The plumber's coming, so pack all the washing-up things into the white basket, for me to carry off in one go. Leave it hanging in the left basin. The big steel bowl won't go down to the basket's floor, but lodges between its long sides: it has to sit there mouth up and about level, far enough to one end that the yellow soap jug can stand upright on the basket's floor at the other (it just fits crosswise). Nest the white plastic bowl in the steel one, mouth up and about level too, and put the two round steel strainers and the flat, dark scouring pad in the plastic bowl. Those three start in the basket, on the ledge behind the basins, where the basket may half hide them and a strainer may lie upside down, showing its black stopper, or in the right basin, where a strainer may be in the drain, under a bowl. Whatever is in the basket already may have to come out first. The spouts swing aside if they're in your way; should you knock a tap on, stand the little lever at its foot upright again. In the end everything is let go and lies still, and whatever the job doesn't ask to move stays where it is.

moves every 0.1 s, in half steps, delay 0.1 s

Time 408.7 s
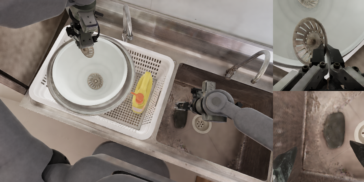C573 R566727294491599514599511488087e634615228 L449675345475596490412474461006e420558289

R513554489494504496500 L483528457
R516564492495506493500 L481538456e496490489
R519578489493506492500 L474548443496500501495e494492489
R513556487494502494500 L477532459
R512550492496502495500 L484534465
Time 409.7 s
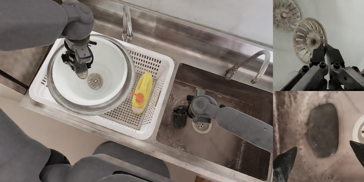C573 R572753291501600507598501482087e629626237 L441691328474596488413471460006e415559287

R506524498 L495520491
R504522499 L495520491
R504518499499502498500 L497518492
R504518499e492502513 L497518492
R503518497e492502513 L497516492497500499495
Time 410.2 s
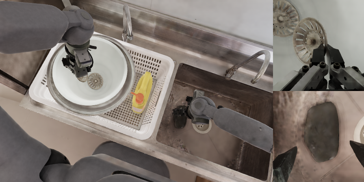C573 R572758291501600507598500482087e628628238 L441695327474596488413471460006e415560288

R506518498 L497516492
R504510501 L496512495
R502506499 L497506497
L499502498
L499502498
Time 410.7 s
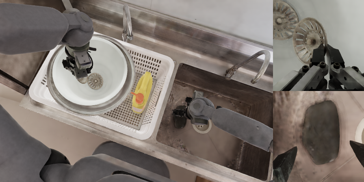C573 R573760291501600507598500482087e627629240 L440697326474596487413471460006e415561289

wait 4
R501506502500502500500
R499512503500504500500
R499514503
R496510501
R498510501
R498512501
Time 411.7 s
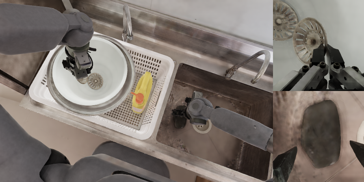C573 R573763291502600507598500480087e627630240 L440697326474596487413471460006e415562289

R500514500
R500514500
R500514500
R500514500
R500514500
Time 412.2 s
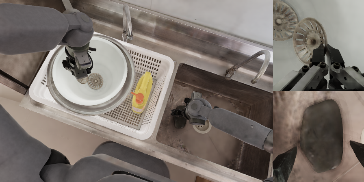C573 R573766291502600507598500480087e626632241 L440697326474596487413471460006e415562289

R499514498
R499514498
R499514498
R500516500
R500510500
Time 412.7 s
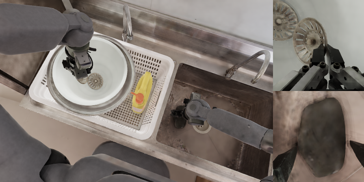C573 R573769291502600507598500480087e625634242 L440697326474596487413471460006e415562289

R499506498
R500506500
R500508500
R500508500
R499508498
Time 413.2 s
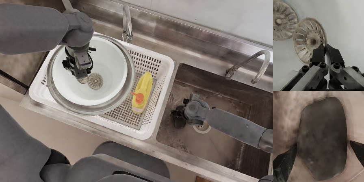C573 R573771292501600507598500480088e625635242 L440697326474596487413471460006e415562289

R500500500
R500500500
hold
R500498500
R501496497
hold
R500494500
R500492500
R500494500500500500460
R502496499500500500460
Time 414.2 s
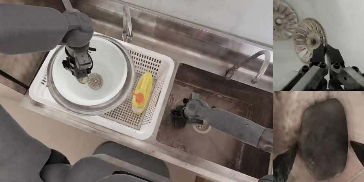C573 R572770292502600507598500480084e624635243 L440697326474596487413471460006e415562289

R502496499500500500460
R506500498500500500460
R506500498500500500460
R504500499500500500460
hold
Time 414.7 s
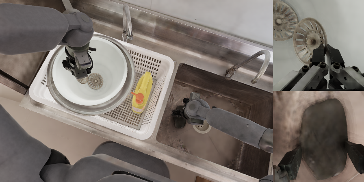C573 R572770292501600507598500480069e625634242 L440697326474596487413471460006e415562289

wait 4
R500484500 L491520499
R500468500 L481538500
R494442508 L484540495
R491426516504498501490 L491532499
R489436518505496502490 L497520503
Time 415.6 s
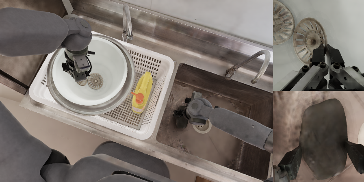C573 R573761292502600507598499481069e627630240 L438704325474596487413471461006e414565292

R487438517503496503490 L497508503501500502525
R489430517504496501490 L499502504501500502525
R487420524507496502490e514472480 L499500504500500500521
R487446517e510484486 L499500504500500500507
R488446519503498503490 L499498504
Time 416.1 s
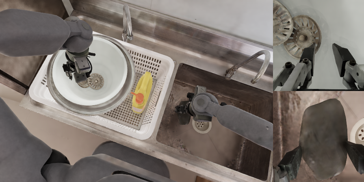C573 R571746295501600510599501484069e630622237 L438705325474596487413470461029e415566293

R487434517503494503490 L499498504
R486420528507494502490
R490446520504496501490
R485430524505494502490 L505476502
R482404527505492502490 L510450505
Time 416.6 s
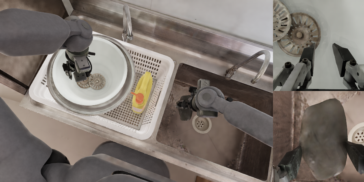C573 R570733297500599511599502488069e631616235 L438705326473595486413470461029e415565292

R475380543512490504490 L515416518e483474464
R471380544512488504490 L517398524e483470457
R461384541512488504490 L517390536
R452388544513486506490 L512390542
R432398541513484508490 L508390548
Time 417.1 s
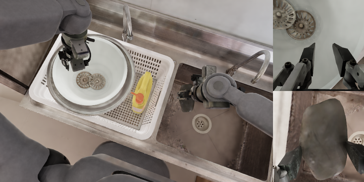C573 R563708305495598517600505497069e631606234 L440683329473595485413469462029e413558285

R423406541513484508490 L507392551
R421430534511484509490 L503412546e536460475
R426450530511486509490 L503432539e542462479
R428464523509488507490 L494440532
R451474517506492504490e482478521 L495462521
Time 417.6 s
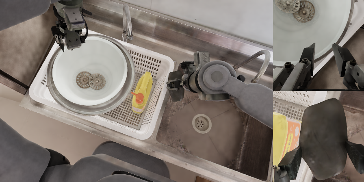C573 R546691312486596524599512510069e627599239 L442661338473595486413470462029e419550279

R448476516506492504490e480476522 L498472518
R443474520508490506490 L501472515e533480491
R427470521509488507490 L501466521e538476489
R451476517506492506490 L495474516
R448478516506492504490 L494490506
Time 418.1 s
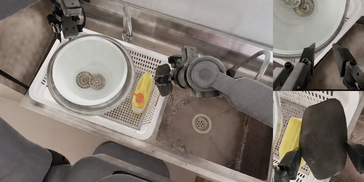C573 R533685316480594528597516518069e623596245 L442654342474595486413470462029e425546277

R439476519506490506490e473480531
R422470520507486508490e466478535 Le517490494
R455480518505492502490 Le521488495
R450482515503494503490
R433480515504492505490
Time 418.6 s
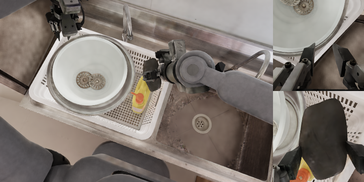C573 R521680320474592530595518526069e617593251 L441653343473595487413470461029e427545276

R419478515505490507490
R444486509504492505490
R446488508501494504490
R434486510502494506490e461490533
R417482510503492508490
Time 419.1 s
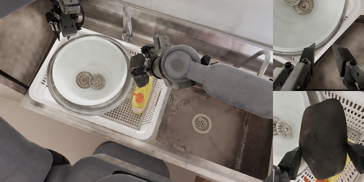C573 R506677323469590531592521532069e610592258 L441653343473596487413470461029e427545276

R446488508503494503490
R443488507501494504490 Le510496499
R431486509502494506490 Le510496499
R416486508503492508490
R444492503501494504490
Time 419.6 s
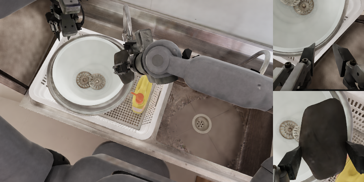C573 R489674325463588531589524538069e600592266 L441653343473596487413470461029e428544276

R444502504501496504490e471528527
R433510508502494506490e465542533
R417518503501492508490
R443510501500496506490
R456526500499496504490
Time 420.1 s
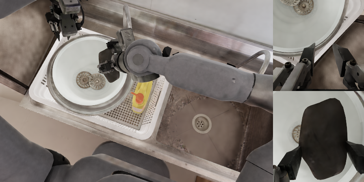C573 R476677326459586530587526543069e592598273 L441653343473595487413470461029e428544276

R455544505
R449562499499496504490e467560526
R465542495e481548517
R475546494
R477550502
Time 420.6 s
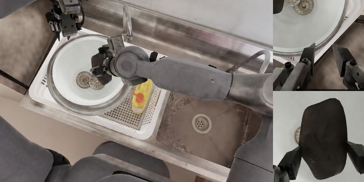C573 R469687328457585530585527545069e587606276 L441653343473596487413470461029e429544276

R480560496498498501490
R485540494
R489532498
R489528499
R490530497
